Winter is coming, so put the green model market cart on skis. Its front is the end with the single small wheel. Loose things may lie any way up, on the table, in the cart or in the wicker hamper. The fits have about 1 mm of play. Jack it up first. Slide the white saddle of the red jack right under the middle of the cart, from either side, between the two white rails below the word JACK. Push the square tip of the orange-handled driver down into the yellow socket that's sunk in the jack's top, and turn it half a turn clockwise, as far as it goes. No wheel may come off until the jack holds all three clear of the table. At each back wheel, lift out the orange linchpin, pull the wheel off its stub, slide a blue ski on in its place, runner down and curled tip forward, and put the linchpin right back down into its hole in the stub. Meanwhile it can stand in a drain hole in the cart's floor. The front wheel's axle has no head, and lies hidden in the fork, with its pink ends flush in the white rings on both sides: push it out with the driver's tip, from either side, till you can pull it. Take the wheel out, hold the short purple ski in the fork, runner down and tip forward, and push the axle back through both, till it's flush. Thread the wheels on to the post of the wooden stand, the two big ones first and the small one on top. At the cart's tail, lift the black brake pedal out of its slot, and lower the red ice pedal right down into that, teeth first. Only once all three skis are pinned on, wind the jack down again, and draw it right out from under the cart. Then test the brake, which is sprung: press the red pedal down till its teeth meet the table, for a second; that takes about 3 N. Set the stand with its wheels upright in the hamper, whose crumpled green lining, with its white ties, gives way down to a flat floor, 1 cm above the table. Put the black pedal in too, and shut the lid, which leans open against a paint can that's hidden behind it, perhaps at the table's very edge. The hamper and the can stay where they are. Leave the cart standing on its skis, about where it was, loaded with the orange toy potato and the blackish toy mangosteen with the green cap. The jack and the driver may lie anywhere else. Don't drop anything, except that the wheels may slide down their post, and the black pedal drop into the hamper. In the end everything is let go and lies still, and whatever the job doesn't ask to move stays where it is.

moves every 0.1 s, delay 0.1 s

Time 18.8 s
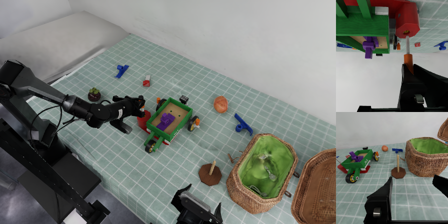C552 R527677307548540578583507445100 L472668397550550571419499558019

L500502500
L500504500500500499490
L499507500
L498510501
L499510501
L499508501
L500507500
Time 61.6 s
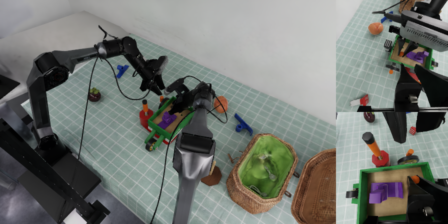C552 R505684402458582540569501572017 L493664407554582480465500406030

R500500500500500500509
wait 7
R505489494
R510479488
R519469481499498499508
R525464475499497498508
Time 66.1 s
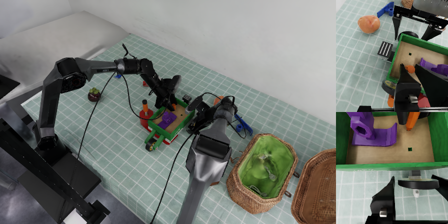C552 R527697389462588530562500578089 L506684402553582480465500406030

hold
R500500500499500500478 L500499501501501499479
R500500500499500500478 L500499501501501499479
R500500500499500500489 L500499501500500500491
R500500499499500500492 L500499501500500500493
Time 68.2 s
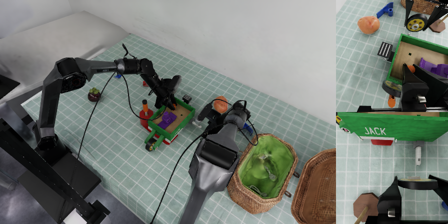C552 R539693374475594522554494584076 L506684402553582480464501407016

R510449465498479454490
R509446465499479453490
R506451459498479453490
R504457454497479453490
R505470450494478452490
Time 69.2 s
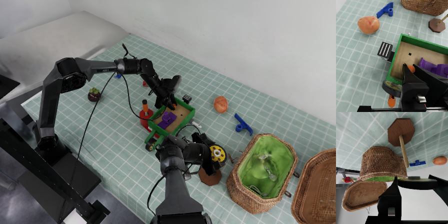C552 R541669337572563530466495594076 L506684402553582480464501407016

R499502500502488487490
R499498503502494494490
R499496504502497497490
R500496503501498498490
R500497502
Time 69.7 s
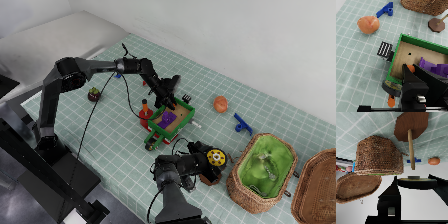C552 R541670336576552539454501589076 L506684402553582480464501407016

R500497502
R500498501
hold
hold
hold
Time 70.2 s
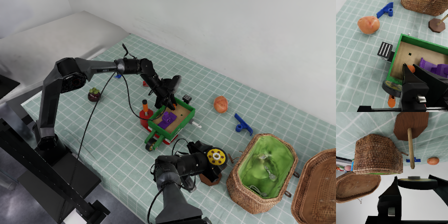C552 R541670336576550541452501588076 L506684402553582480464501407016

hold
R501500501501500499490
R502501501502500498490
R502503501
R501506501
R501509501
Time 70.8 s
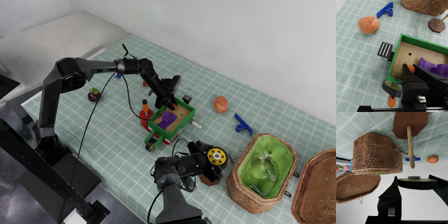C552 R541670337577548542452499588076 L506684402553582480464501407016

R500510501
R500508500
R500506500
R500504500
R500504500
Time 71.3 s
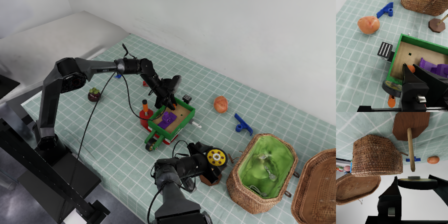C552 R541671337577548542452499588076 L506684402553582480464501407016

R500504500
R500504500
R500503500
hold
hold
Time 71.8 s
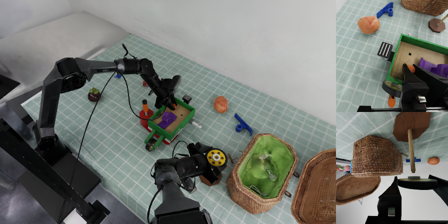C552 R541672337577548542452500588076 L506684402553582480464501407016

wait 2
R500501500
R500502500
R501503500
R501504499
R501504500
R501504500
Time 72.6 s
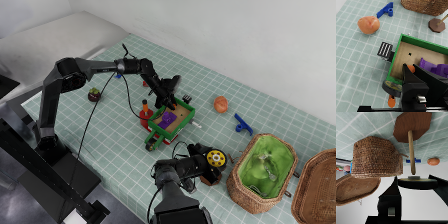C552 R541673337577548542452500588076 L506684402553582480464501407016

R500503500
R501503500
R501505500
R501506500
R501508500
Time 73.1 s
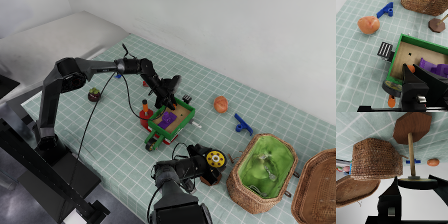C552 R541675337577548542452500588076 L506684402553582480464501407016

R501509500
R501506500
R501503499
hold
hold
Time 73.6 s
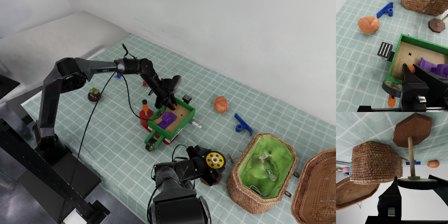C552 R541678337577548542452500588076 L506684402553582480464501407016

hold
R501500499501501500514
R501500499501501500513
R501500500500501500508
hold
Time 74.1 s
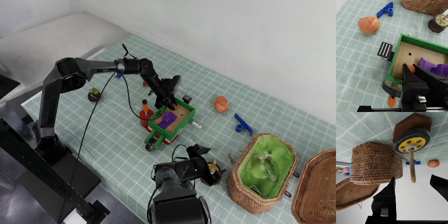C552 R541678337577548543452499588087 L506684402553582480464501407016

hold
hold
R490493494500500500500
R479487489499499500500
R479473496498501501500
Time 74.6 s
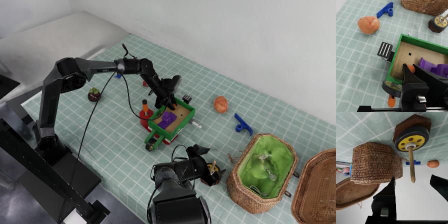C552 R539677336577548543452500587087 L506684402553582480464501407016

R486463504497503503500
R507463527496503504479
R525468545496502505479
R539485557496500506476
R541501564496498507485
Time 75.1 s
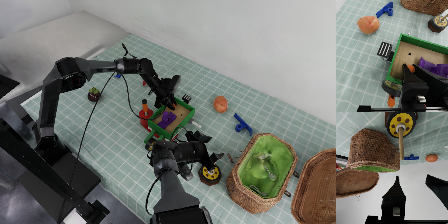C552 R541664345577552537456501590063 L506684402553582480464501407016

R539520564496496508482
R537531563497495509488
R535541558497495510494
R533546555498494510500
R531550550498494510500
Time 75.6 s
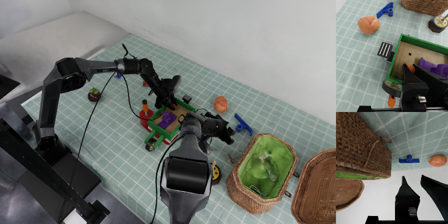C552 R559675369570563534454503589041 L506684402553582480464501407016

R530551546499494509500
R524542535500495507500
R518533526501496505500
R509516517502497503500
R503504511503498502500
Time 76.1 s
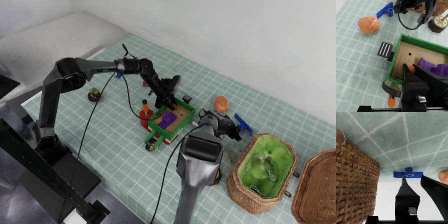C552 R570696382562571534450503586041 L506684402553582480464501407016

R499496508503498501500
R498494507503499501500
R498494507503499501500
R499495506503499501500
R498496505
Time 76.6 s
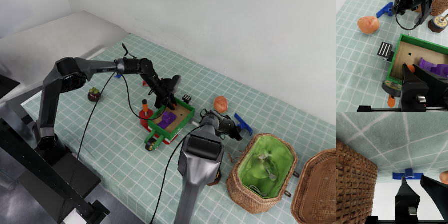C552 R571697384561571535449501586041 L506684402553582480464501407016

R499497503
R500497502
R500498501
hold
hold
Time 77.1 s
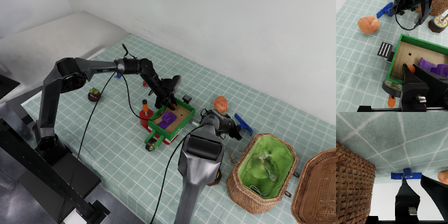C552 R571697385560571536449500586041 L506684402553582480464501407016

hold
R508506505
R515514509
R520520511
R520525510
R513518506
R506510503
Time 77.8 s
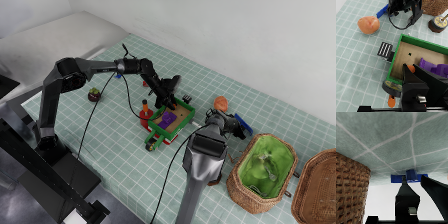C552 R577701388560571537450498587041 L506684402553582480464501407016

R501505501
R500504501
R500505500
R499505500
R500504500
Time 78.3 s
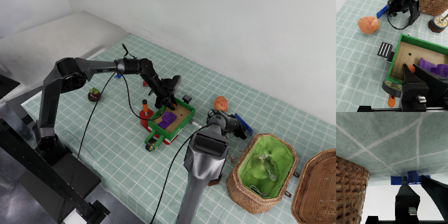C552 R578702389560571537449499586041 L506684402553582480464501407016

R500503500
hold
hold
hold
hold
R500499500500500499475
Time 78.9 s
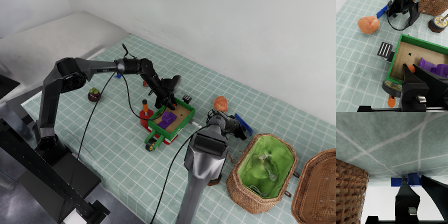C552 R578703389560571536449499586041 L506684402553582480464501407016

R500500500500500500475
R499500500500500500488
R499500500500500500492
R499500500500501500492
R499500500500500500492
R500488499500501500490
R501477498
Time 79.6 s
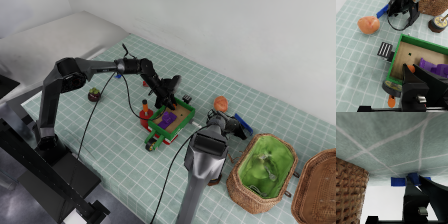C552 R578703389561571536449500586025 L506684402553582480464501407016

R498462495503508506490
R497449491507515511490
R487447488510521521490
R478450486512523529490
R467459486512523537490
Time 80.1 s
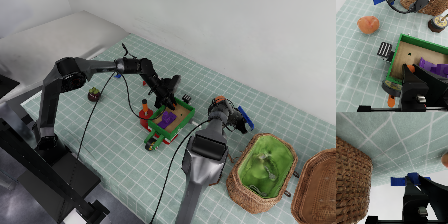C552 R576688388555576533463486592025 L506684402553582480464501407016

R460465486512521542490
R456480485510519546490
R456491485508517547490
R458510483503516548490
R460523482500516549490
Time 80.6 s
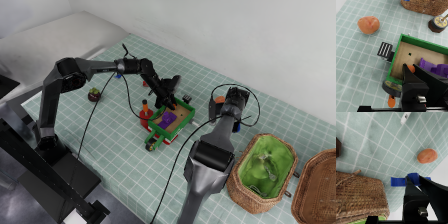C552 R561679382515593533509465593025 L506684402553582480464501407016

R460531485499516549490
R460537488498516549490
R460535494499516548490
R460528500500516547490
R464517507502513537490
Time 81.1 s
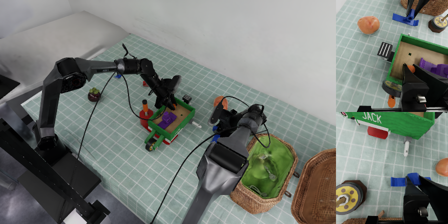C552 R547692378464586536550485586025 L506684402553582480464501407016

R467509512503510528490
R477502509502505516490
R486499505502502509490
R492497501501500505490
R493498500500500504490
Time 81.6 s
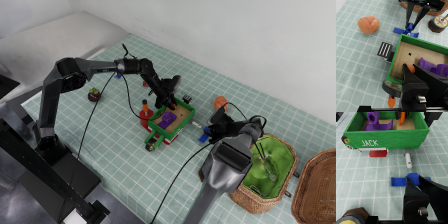C552 R540696380447573543562499578025 L506684402553582480464501407016

R493498499500499503490
R494498499500499503490
R494499499500499503490
R495499499
R497500500
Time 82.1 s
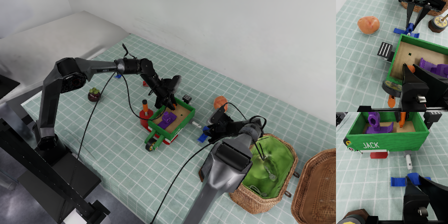C552 R539696380445572543562500578025 L506684402553582480464501407016

hold
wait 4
R499500501
R497501501501501500490
R496501502
R496501504
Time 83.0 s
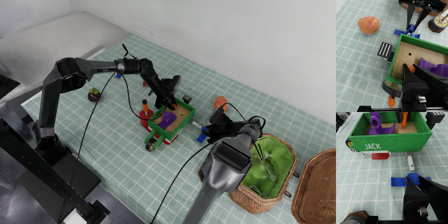C552 R537696380444571543562502579025 L506684402553582480464501407016

R499500504
R501500503
R503500502
R503500502
R503500502
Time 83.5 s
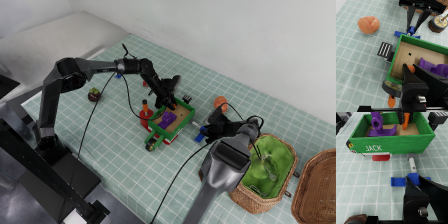C552 R536696381443570543561502579025 L506684402553582480464501407016

R502500501
hold
hold
R501497501
R501497501
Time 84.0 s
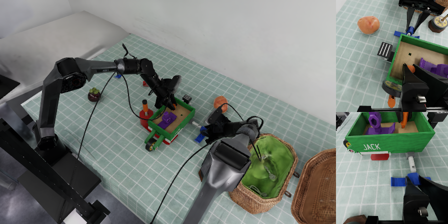C552 R536697381444571543562501578025 L506684402553582480464501407016

R500498500
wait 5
R501499501
R501498502
R501498502
R501499501
R500500501
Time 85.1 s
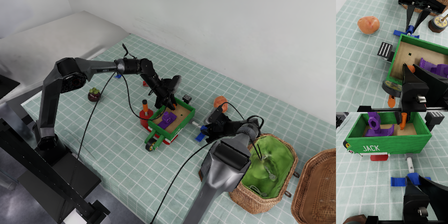C552 R537696382445571544563500578025 L506684402553582480464501407016

hold
hold
hold
R499501499
R499502498
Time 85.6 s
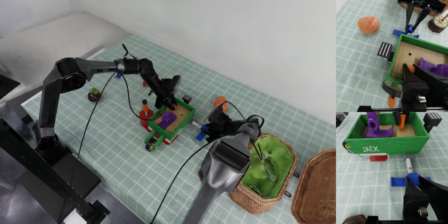C552 R537695382445571545563500578025 L506684402553582480464501407016

R499502499
R499502499
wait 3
R499501500
R498501501
R497501501
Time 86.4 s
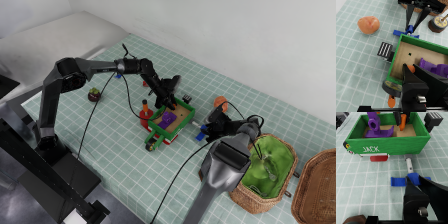C552 R537696382445571544562500578025 L506684402553582480464501407016

R497501502
R497501503
R497501503
R496500505
R494500507
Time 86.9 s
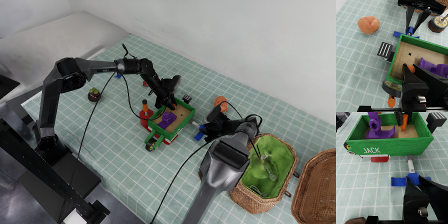C552 R535696382444571543562501579025 L506684402553582480464501407016

R495499506
R497499505
R499499503
R499499503
R499499503
R499499503
R500499502
R500499502
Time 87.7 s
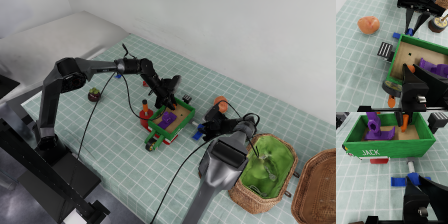C552 R534696384444571543562501579025 L506684402553582480464501407016

R500499502
hold
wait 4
R494499505
R487499510
R483500513
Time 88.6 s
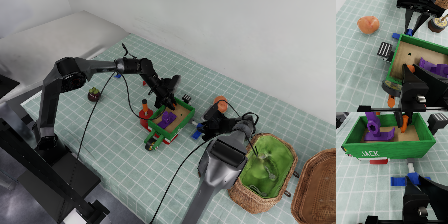C552 R533696385444571543562501578025 L506684402553582480464501407016

R482499515
R488499510
R494499505
hold
hold
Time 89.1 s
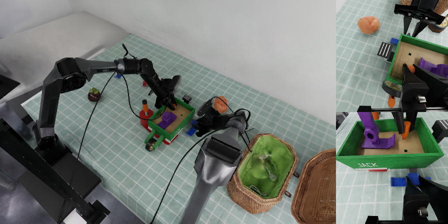C552 R528696389445571543562501578025 L506684402553582480464501407016

R499500501501500500514 L500500500500500500514
R499500501501500500513 L500500500500500500512
R499500500500500500508 L500500500500500500507
hold
R501501499
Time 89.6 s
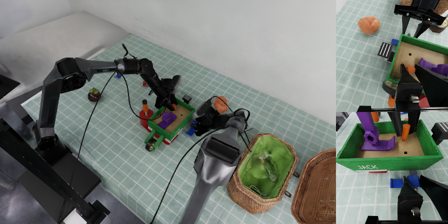C552 R527696389444570544562501578036 L506684402554582480464501407027

R502501499
R502501499
R501501499
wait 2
R506490495 L492490503
R511479492 L485480506
R509466491496503499500 L474472508
R506457492492507499500 L466470509
R496457497487516498500 L449483513499502503500
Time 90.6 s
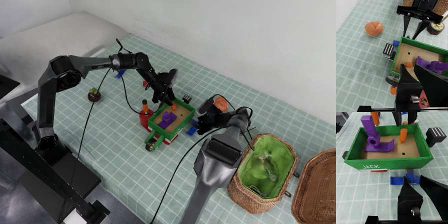C552 R529690388446572543564502577036 L503676405556581482466503406027

R488459502483524497500 L436497516499502504500
R476462508483529496500 L429509518499502504500
R471463514485531495500 L430513518498502503500
R466468516488531494494 L445511512
R463472516490531494494 L457508506
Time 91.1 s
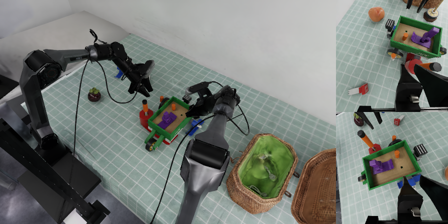C552 R522675390465585540586512550035 L477674414553583483466502406027

R464482515490532493500 L476505499
R466490514491533493500 L489503495
R474498513493535493500 L496502493
R480507511493535493500 L497502493
R488515509495530494500 L498502493
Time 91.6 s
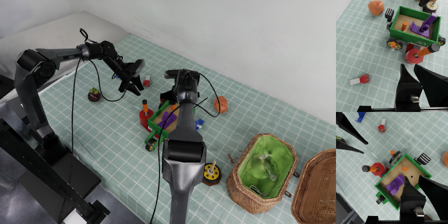C552 R506669396491592538600507507031 L469675416553583482465503406027

R494518508496523495500 L498502493
R499513505498513497500 L498501494
R501506502499507498500 L499501496
R502501500
hold
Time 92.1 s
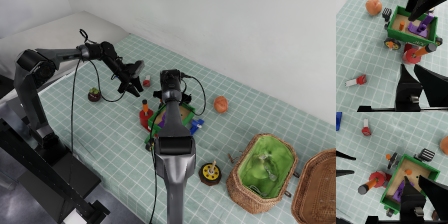C552 R504674398505594534598501482031 L469676415553583480464500407027

hold
hold
hold
hold
hold
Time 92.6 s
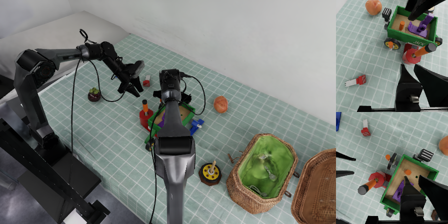C552 R504674398506594534598500481031 L469676415553582480464500407027

hold
R501511504
R502521508
R503527511
R503530512
R503520509
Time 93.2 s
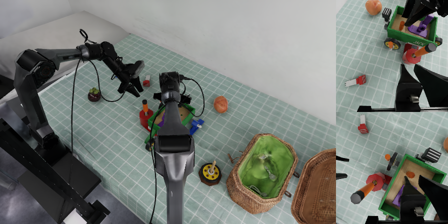C552 R504680400506594533598500482031 L469676415553582480464500407027

R503510505
R503503503
R503501502
R503500502
R503501502
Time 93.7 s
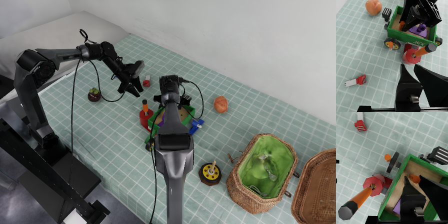C552 R504684401506594533598500482031 L469676415553582480464500407027

R503500502
R503500501
R502500500
hold
hold
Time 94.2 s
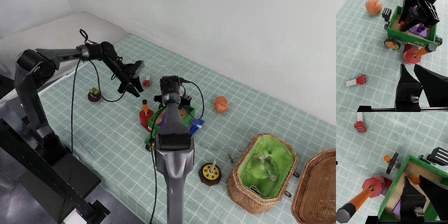C552 R504684402506594533598500482031 L469676415553582480464500407027

hold
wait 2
R500499500500501500478
R500499500501501500478
R500499500501500500490
R500499500500500500493
